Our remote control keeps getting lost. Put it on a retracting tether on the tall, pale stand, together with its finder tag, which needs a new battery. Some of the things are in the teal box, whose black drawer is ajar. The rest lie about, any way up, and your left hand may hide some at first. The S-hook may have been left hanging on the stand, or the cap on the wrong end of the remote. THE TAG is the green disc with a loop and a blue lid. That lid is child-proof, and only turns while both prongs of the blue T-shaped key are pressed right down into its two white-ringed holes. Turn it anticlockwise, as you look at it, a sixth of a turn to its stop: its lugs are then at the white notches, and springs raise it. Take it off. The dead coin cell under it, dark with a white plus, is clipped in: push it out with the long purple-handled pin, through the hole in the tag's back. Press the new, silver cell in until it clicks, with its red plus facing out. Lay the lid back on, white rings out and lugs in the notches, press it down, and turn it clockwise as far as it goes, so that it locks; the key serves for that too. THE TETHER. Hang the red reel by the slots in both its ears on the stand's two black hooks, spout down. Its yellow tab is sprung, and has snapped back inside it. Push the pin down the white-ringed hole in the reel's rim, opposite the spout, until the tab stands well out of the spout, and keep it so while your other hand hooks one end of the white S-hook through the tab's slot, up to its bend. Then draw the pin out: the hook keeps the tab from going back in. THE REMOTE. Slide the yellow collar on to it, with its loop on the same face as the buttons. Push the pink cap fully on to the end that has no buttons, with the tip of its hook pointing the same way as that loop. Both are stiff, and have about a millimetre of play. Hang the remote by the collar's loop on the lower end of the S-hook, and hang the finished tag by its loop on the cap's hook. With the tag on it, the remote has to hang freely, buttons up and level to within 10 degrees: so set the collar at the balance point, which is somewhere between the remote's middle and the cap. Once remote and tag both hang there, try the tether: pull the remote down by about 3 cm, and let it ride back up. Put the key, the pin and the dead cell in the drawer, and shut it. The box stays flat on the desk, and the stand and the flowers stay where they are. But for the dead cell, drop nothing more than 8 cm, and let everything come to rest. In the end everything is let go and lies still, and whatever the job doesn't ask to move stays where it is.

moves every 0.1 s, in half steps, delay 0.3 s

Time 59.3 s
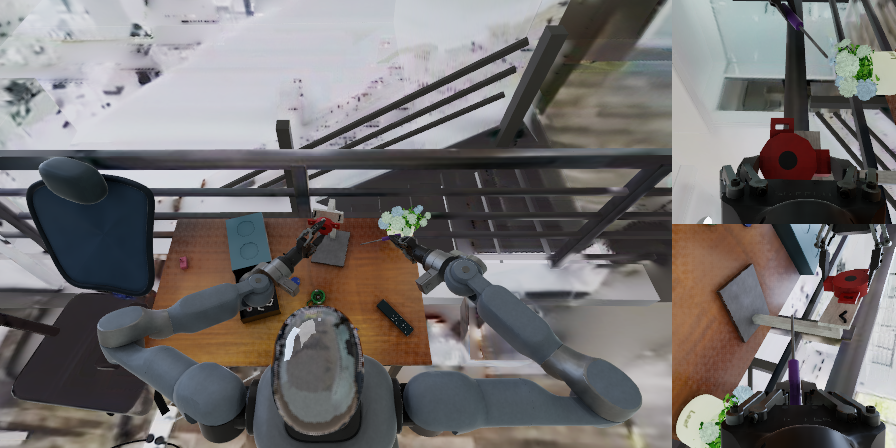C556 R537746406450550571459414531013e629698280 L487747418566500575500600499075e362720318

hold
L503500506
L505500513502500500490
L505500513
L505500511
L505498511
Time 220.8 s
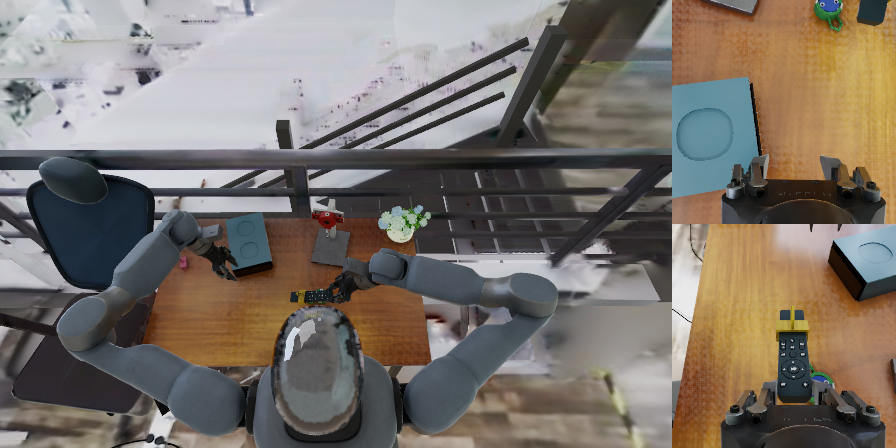C556 R485782370443582504508500600037e611701332 L404789396530595494509491401057e358696315

L425516527497492528500
L431514525497492526500
L431516525497492526500
L425518527497492528500
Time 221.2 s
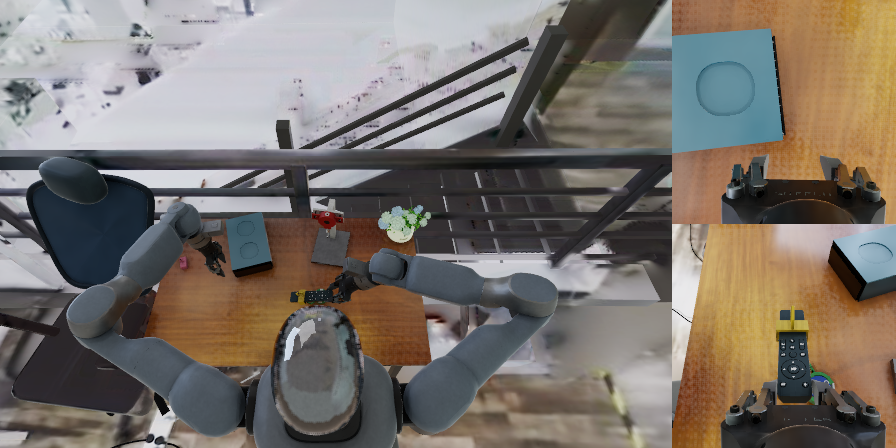C556 R485782370443582504508500600037e611701332 L391792401512599493514492401057e361694321

L429516525497494526500
L429518523497492526500
L425522523497492528500e534488543
L428520521497492526500e536488544
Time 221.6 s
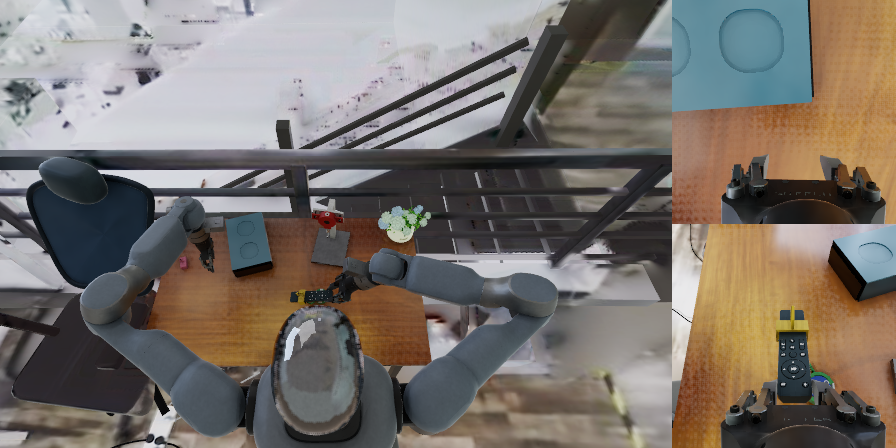C556 R485782370443582504508500600037e611701332 L381794406497600492518493402057e365693327

L423516525497492528500
L423516529497492528500
L429520523497494526500
L449512511498494516500
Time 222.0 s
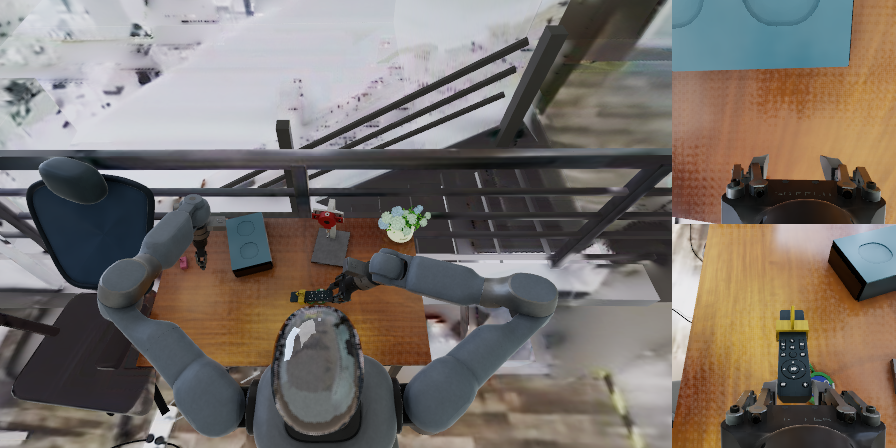C556 R485782370443582504508500600037e611701332 L367798411478597490523495403057e372692336

L457508508499494512500
L457508512501496514500
L461508510499496514500e528502523
L465506507499496512500e526498523
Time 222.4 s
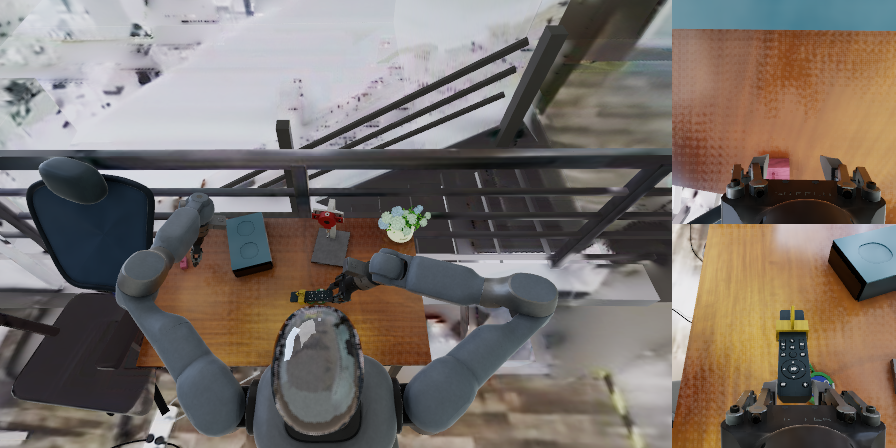C556 R485782370443582504508500600037e611701332 L358801416465593487526497404057e378694343

L465500509501498512500
L469500507501498508500
L473502505499498508500
L476502504499498508500
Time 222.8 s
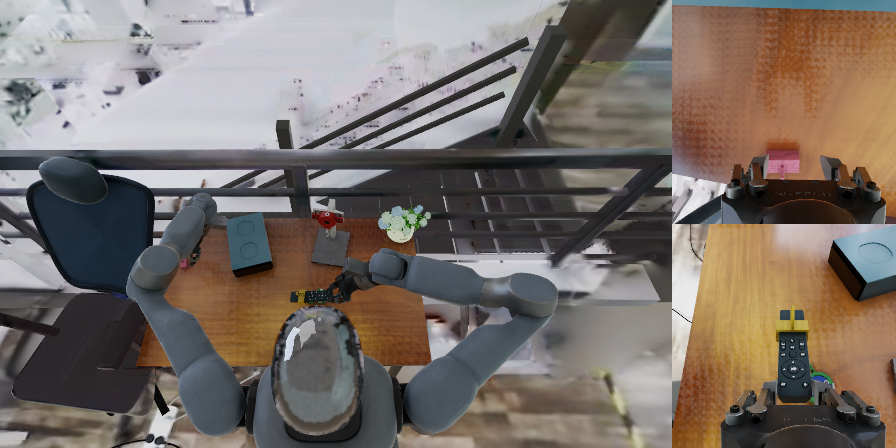C556 R485782370443582504508500600037e611701332 L354803417459590486528497404057e383695347

L478502504499498506500
L476502502499496506500
L480500500499498506500e515496510
L484498498e509492507
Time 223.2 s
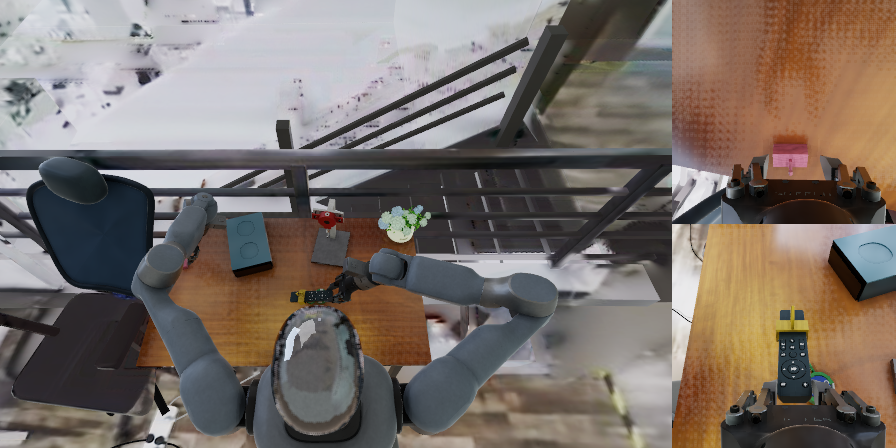C556 R485782370443582504508500600037e611701332 L350804419455588486528499404057e385697349

L484494502
L490496501
L490496501
L488498501
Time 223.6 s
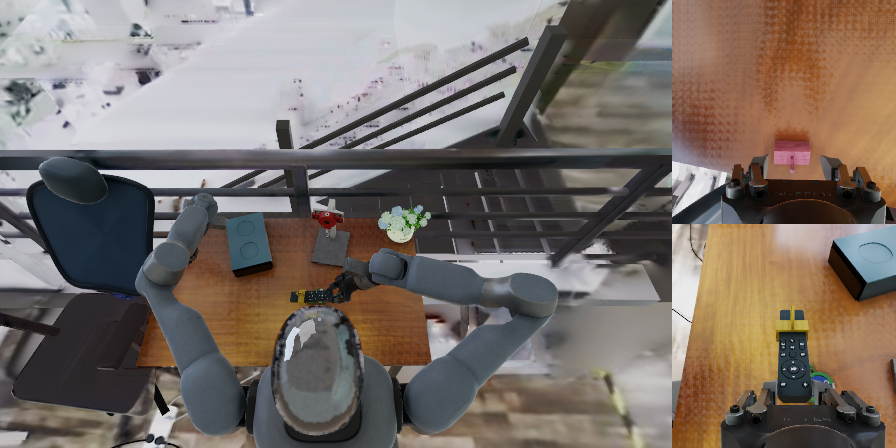C556 R485782370443582504508500600037e611701332 L349804419454587485529499404057e387697350

L488498499
L490496499
L490496499
L488498499
L488498499
L488498499
L488498499
L488498499
L490498499
L494498499
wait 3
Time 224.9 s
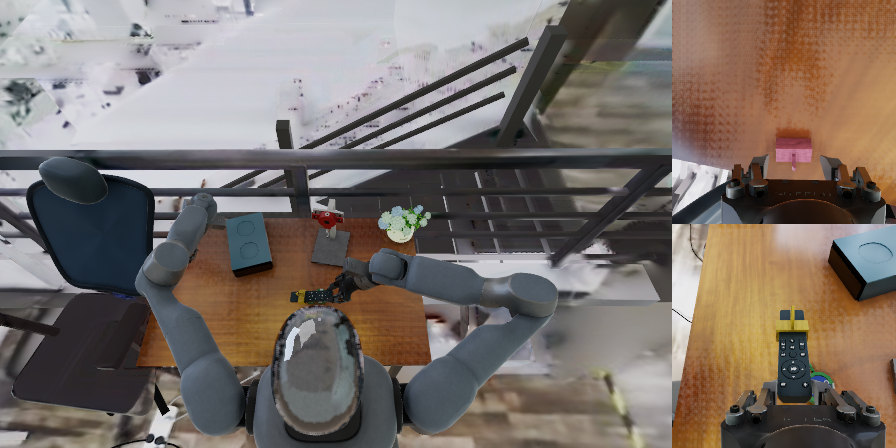C556 R485782370443582504508500600037e611701332 L348804419453587485529499404057e387697350

L492512499
L488524497
L490528495
L498516498
L498512500
L498512500
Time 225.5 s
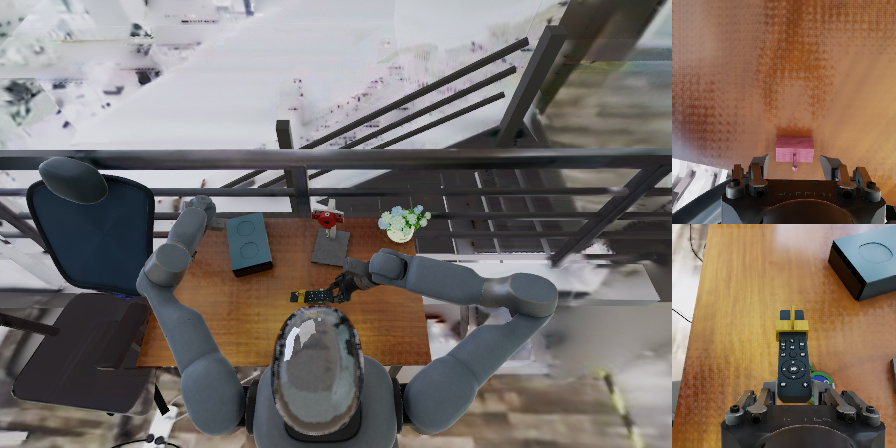C556 R485782370443582504508500600037e611701332 L345807418452587485529499404057e387699350

L496514498
L500510500
L498508500
L498510502
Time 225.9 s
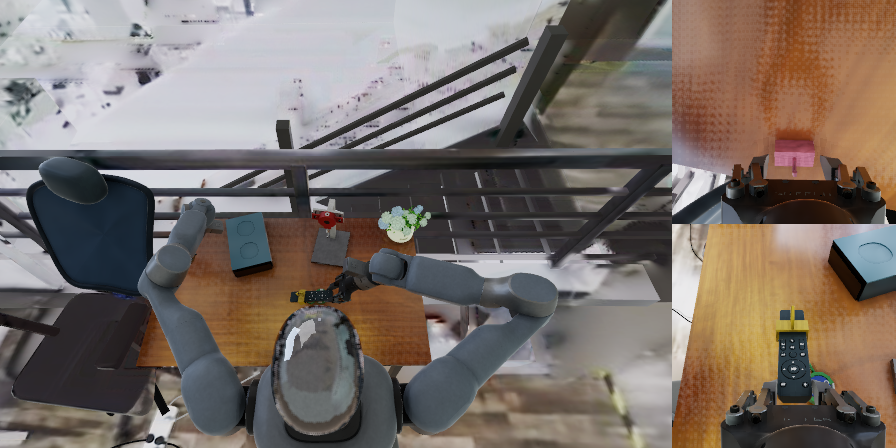C556 R485782370443582504508500600037e611701332 L344809418452587485529499404057e387701350

L498512500
L500512500e506498505
L502506502e506494505
hold
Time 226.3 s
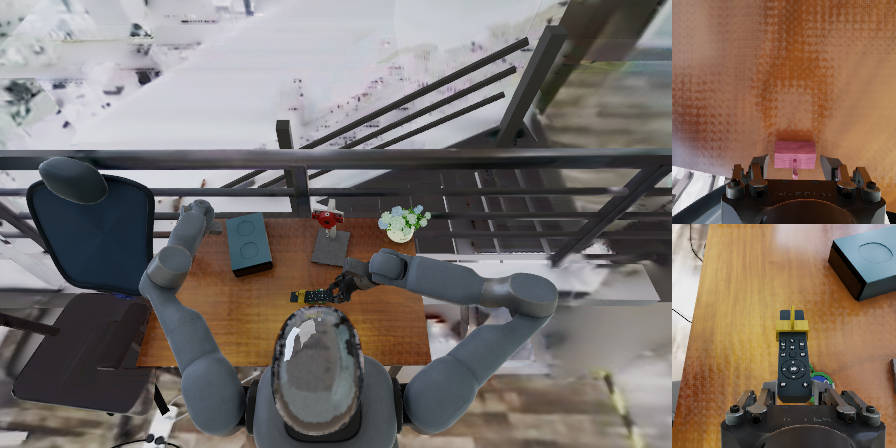C556 R485782370443582504508500600037e611701332 L343811418452587485530499404057e387702350

L500498504
hold
hold
L504500500
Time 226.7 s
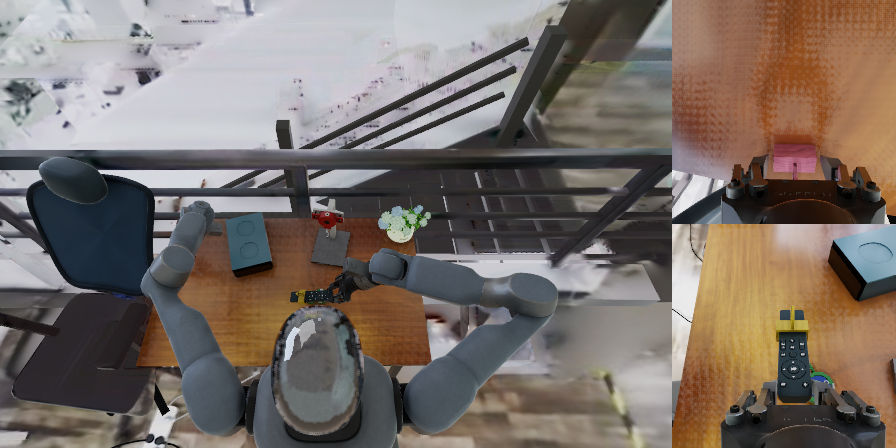C556 R485782370443582504508500600037e611701332 L343812417453587485530499404057e388702351

L504500500
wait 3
L502500500500500500460
L502500500500500500460
L500500500500500500460
L500500500502500500460
L500500500502500500460
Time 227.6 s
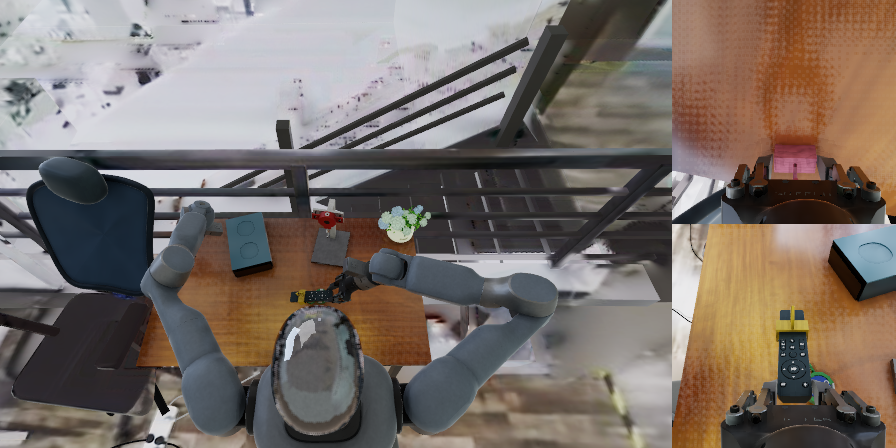C556 R485782370443582504508500600037e611701332 L343812418453587485529499404048e388702351

L500500500500500500460
hold
hold
hold
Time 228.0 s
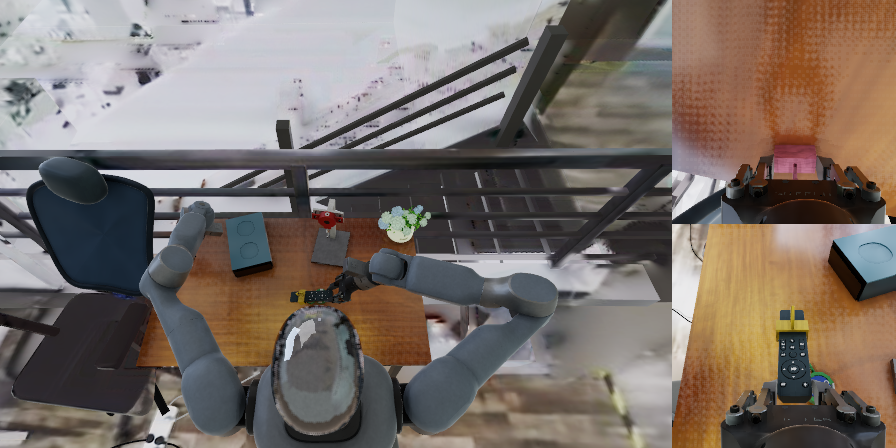C556 R485782370443582504508500600037e611701332 L343812418453587486529500404044e388702350

hold
R499506512495500512490 L508472497498500496490
R498514524490500523490 L517442494499500494490
R507520529490502521490 L514440499
R507520527490502519490e505506494 L537464490501502486490
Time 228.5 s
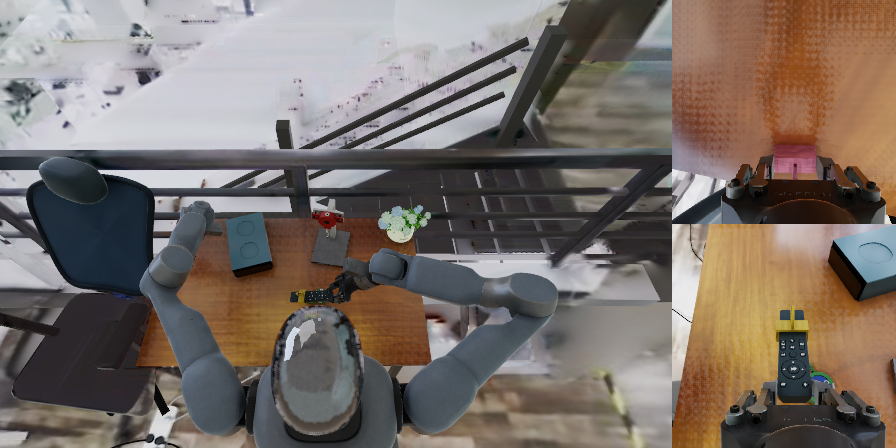C556 R485781370441581503507501600037e611702331 L343812418453587485529499404044e387701350

R502516524490502521490e500510498 L562482480498504478490
R505518529490502523490 L572482479499502474490
R502512518492502515490 L551490489500502484490
R504514520493502513490 L546488486500502484490
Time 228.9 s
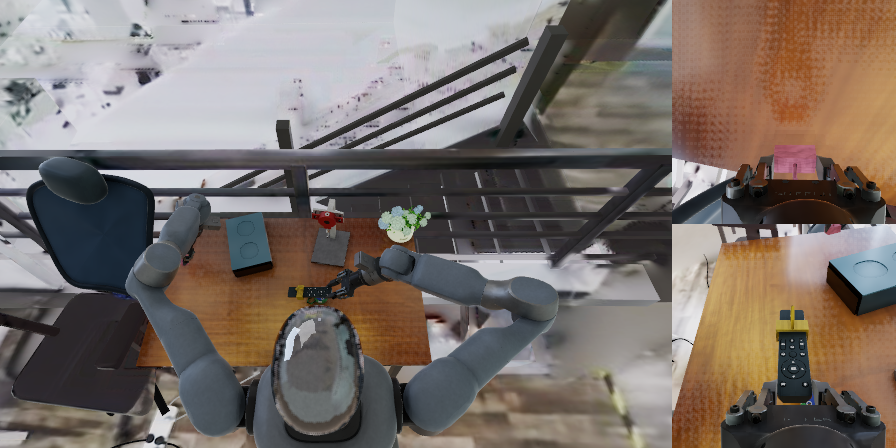C556 R484784374429570498506509599037e612704329 L348802416459590485529497404044e383693347

R498510520492500521490 L560488482500502478490
R503518526490502523490 L572482481501504474490
R504514518493502513490 L547488489500504484490
R502512520493502513490 L548488487500502484490
